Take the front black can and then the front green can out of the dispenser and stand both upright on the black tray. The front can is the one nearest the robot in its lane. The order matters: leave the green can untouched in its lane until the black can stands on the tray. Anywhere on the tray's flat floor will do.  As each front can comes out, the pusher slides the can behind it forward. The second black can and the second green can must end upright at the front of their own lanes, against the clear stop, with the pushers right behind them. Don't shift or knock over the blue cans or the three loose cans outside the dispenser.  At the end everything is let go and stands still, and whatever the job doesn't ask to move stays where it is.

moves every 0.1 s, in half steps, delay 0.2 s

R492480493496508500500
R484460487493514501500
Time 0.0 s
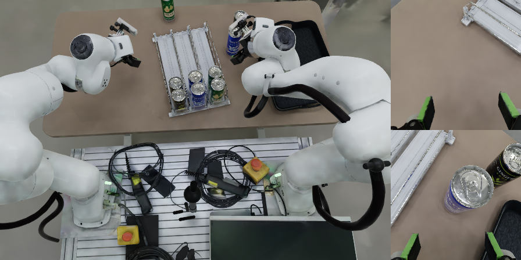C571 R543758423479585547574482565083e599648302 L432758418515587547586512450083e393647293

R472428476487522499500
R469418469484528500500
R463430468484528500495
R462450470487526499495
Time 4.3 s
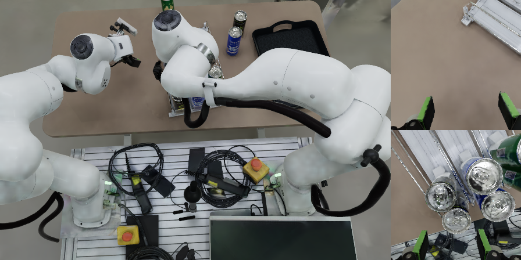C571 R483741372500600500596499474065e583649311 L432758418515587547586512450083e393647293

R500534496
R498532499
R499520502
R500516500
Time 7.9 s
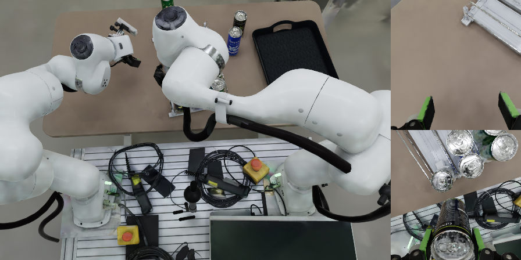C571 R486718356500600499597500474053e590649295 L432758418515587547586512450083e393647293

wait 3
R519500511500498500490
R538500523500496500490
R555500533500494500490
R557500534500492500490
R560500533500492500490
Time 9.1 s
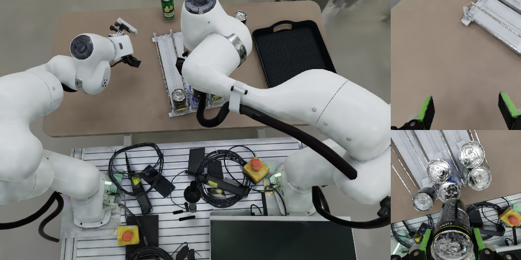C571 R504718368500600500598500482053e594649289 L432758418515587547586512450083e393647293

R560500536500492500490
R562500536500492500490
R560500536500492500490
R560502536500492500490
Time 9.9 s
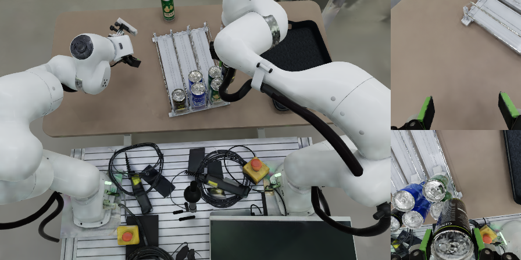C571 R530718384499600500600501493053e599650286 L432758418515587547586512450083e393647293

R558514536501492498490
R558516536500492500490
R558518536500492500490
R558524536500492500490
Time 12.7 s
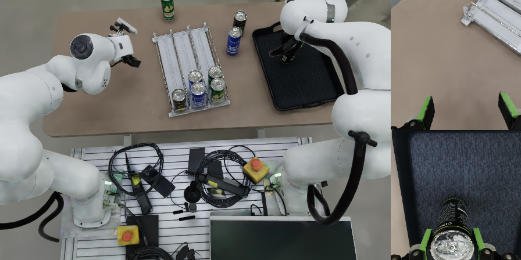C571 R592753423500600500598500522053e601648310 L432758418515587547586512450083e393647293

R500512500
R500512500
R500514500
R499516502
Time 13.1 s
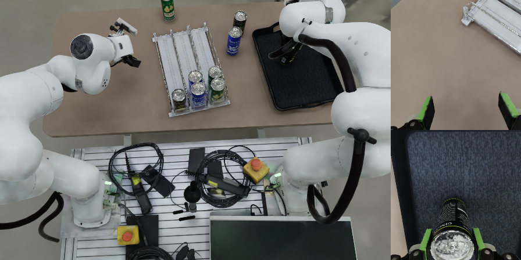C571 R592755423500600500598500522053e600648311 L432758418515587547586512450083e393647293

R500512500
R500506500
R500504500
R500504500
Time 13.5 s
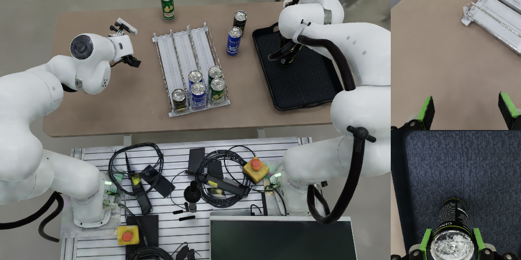C571 R592757423500600500598500522053e600648312 L432758418515587547586512450083e393647293

R500504500
R500504500
R500504500
R500504500
R500504500
R500504500500498500514
R500504500500498500511
R500504500500500500511
R500500500500500500507
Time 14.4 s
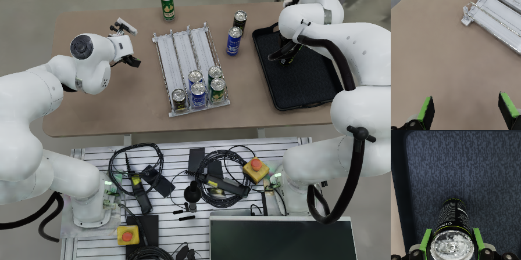C571 R592757423500600500597500523057e600648312 L432758418515587547586512450083e393647293

R500472500
R501448498
R491416491498496499500
R483404486498492499500
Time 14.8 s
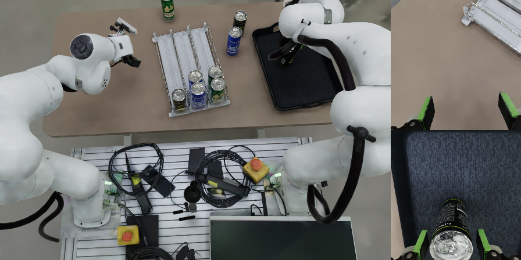C571 R592755424500600500597500523064e600648311 L432758418515587547586512450083e393647293

R464422478498490499500
R455452470498488499500
R444486465500488500500
R441496463500490500500
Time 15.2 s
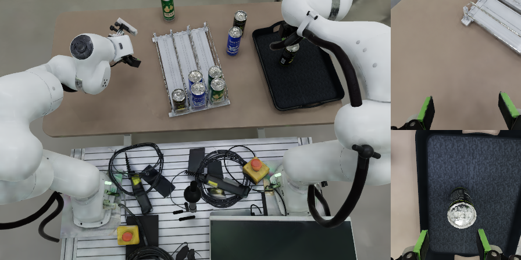C571 R586737420500600499596500530064e601648303 L432758418515587547586512450083e393647293

R443500459500490500500
R439502462500490500500
R441502463500490500500
R442502461500490500500
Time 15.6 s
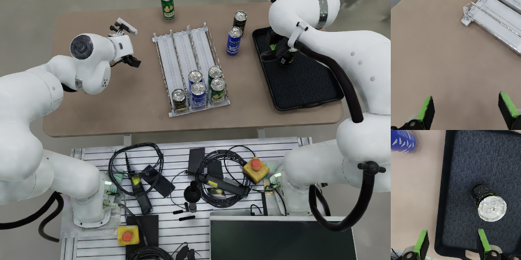C571 R575737413500600500593500536064e601648299 L432758418515587547586512450083e393647293

R442502461500490500500
R441500463500490500500
R441502463500492500500
R441502463500492500500
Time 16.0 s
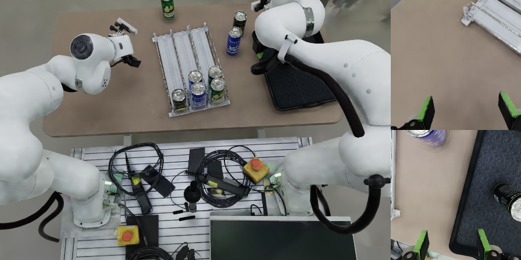C571 R562737405500600500590500544064e601648295 L432758418515587547586512450083e393647293

R442502461500490500500
R440500460500490500500
R442502461500490500500
R441502463500490500500
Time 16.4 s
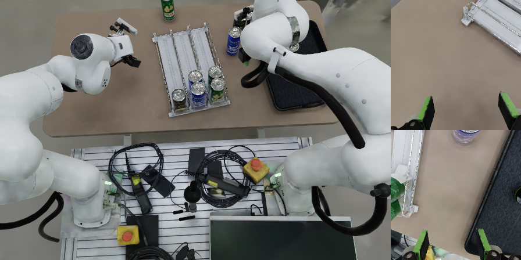C571 R549738398500600499586500550064e601649293 L432758418515587547586512450083e393647293

R442502464500492500500
R444502465502492501500
R448502469500492500500
R454502472500492500500
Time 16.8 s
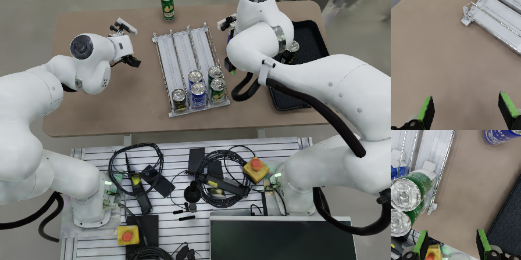C571 R536738389500600500582500557064e601649292 L432758418515587547586512450083e393647293

R461502476500494500500
R461500479500494500500
R468500480
R470500484500496500500
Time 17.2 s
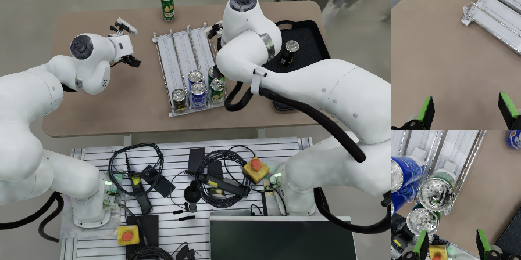C571 R527738384500600500579500562064e600649292 L432758418515587547586512450083e393647293

R484500491
R486500492
R486500492500498500500
R484500491
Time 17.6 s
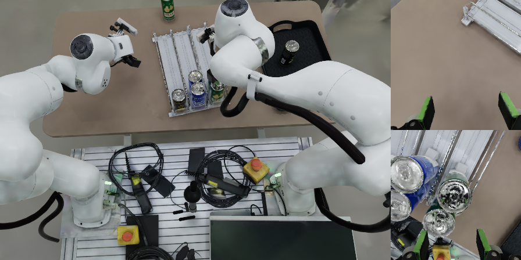C571 R523738382500600500578500563064e600649292 L432758418515587547586512450083e393647293

R486500492
R488500493498498499500
R488500493
R488500493
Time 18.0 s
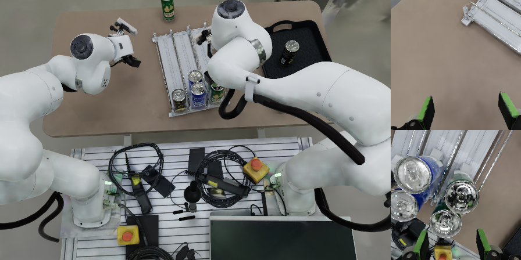C571 R521739380500600500577500564064e600648292 L432758418515587547586512450083e393647293

R488500493500498500500
R490500492
R495500497
hold
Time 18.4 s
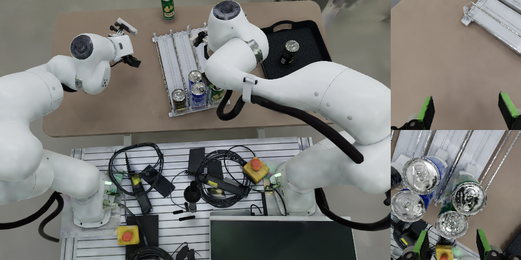C571 R519739379500600500576500565064e599648293 L432758418515587547586512450083e393647293

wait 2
R500514500
R500528500
R501538498
R501536498
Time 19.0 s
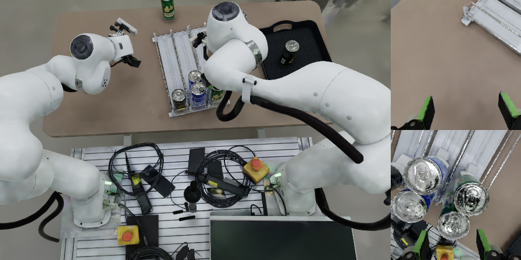C571 R518741379501600500576500565064e599648294 L432758418515587547586512450083e393647293

R501528498
R500526500
R498516499
R498514499
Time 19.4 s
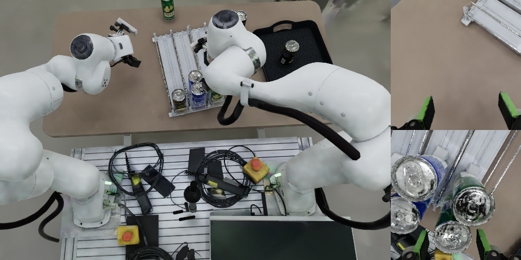C571 R519748379500600500576500565064e598648295 L432758418515587547586512450083e393647293

R499514497
R499514497
R498514499
R500512500
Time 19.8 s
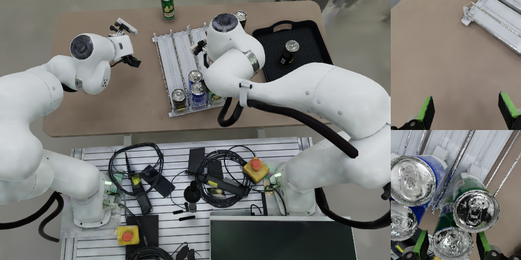C571 R519750379500600500576500565064e597648296 L432758418515587547586512450083e393647293

R500512500
R500512500
R498510499
R501510498500500500460
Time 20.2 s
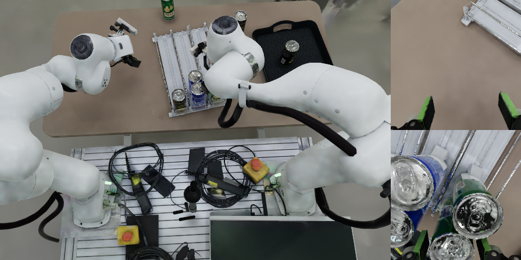C571 R519752379500600500576500565064e597648297 L432758418515587547586512450083e393647293

R500504500500500500460
R500500500500500500460
R500500500500500500460
R500500500500500500460
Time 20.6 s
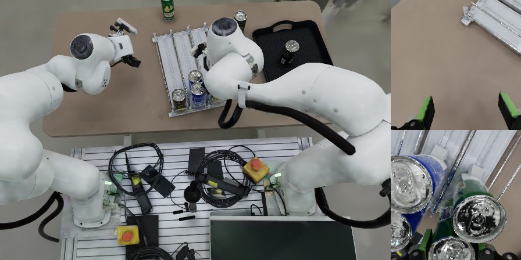C571 R519754379500600499576500565053e597648297 L432758418515587547586512450083e393647293

R500500500500500500460
R500478500
R500458500
R501432498
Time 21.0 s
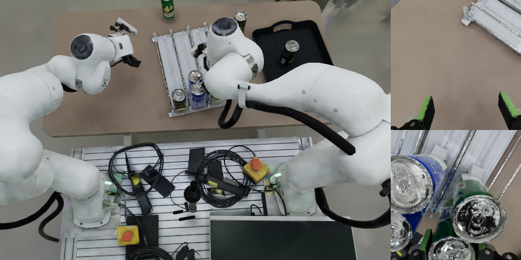C571 R519754379500600499576500565053e597648297 L432758418515587547586512450083e393647293

R501426498
R505442482
R508458468
R513476452
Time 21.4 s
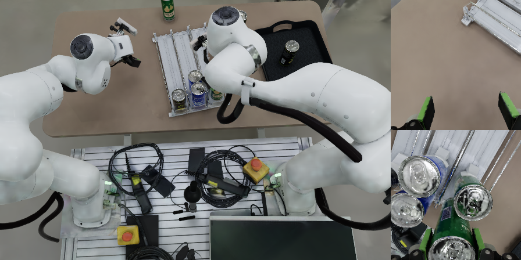C571 R519740378500600499576500565053e600649292 L432758418515587547586512450083e393647293

R513482448
R510476453
R509466459
R506430476
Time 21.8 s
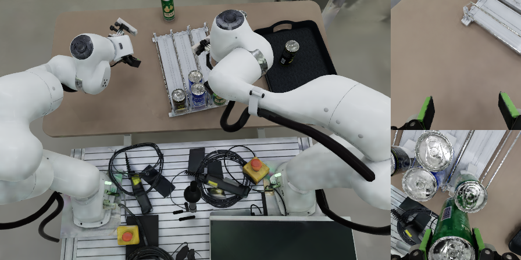C571 R521736368500600499576500566053e604650285 L432758418515587547586512450083e393647293

R503406490
R501408498
R504434500
R503474499
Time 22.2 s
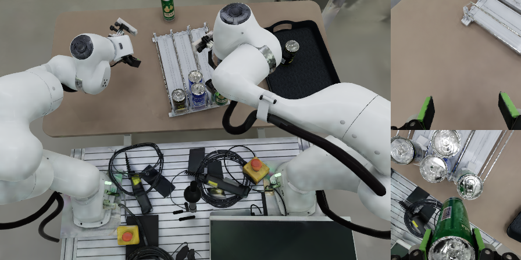C571 R521719364500600500576501565053e607652281 L432758418515587547586512450083e393647293

R502492501
hold
hold
hold
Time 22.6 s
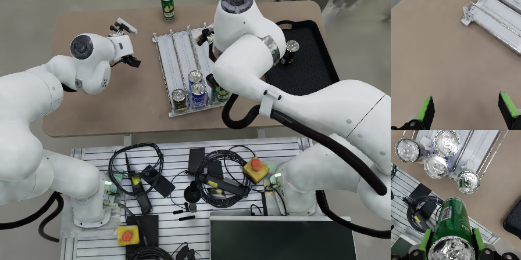C571 R522717364500600499576501565053e607652281 L432758418515587547586512450083e393647293

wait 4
R521500507
R540500518
R561502527
R564506529
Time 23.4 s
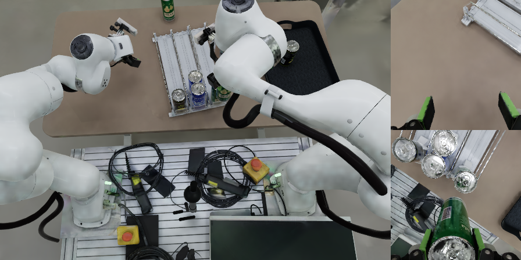C571 R524716366500600500576500565053e608652280 L432758418515587547586512450083e393647293

R563510526
R563512526
R562516528
R562520528
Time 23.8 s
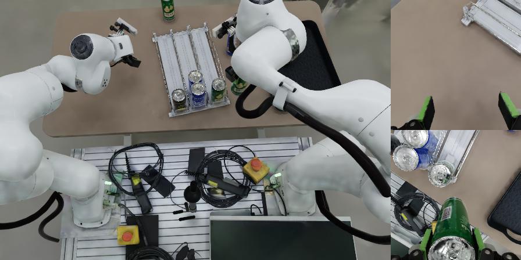C571 R537717371501600499576500565053e610653277 L432758418515587547586512450083e393647293

R560524528
R561524527
R560526528
R561528527
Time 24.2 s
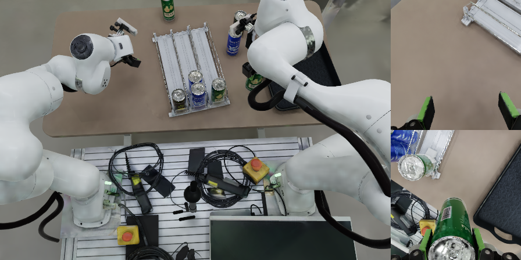C571 R552722378501600499576500565053e612654275 L432758418515587547586512450083e393647293

R558528527
R559528526
R559526526
R559528526
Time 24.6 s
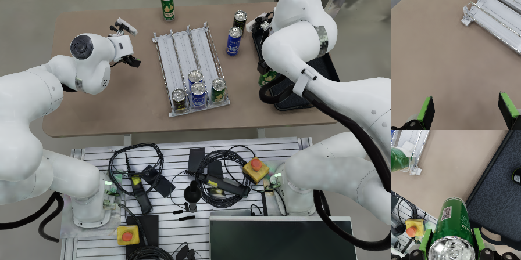C571 R565727383500600499576500565053e613655274 L432758418515587547586512450083e393647293

R558528527
R560528528
R560528528
R560528528
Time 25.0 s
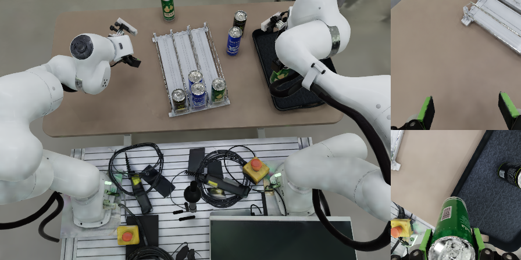C571 R578733388500600499576500565053e613655275 L432758418515587547586512450083e393647293

R555528528
R555530528
R547534523
R538536519
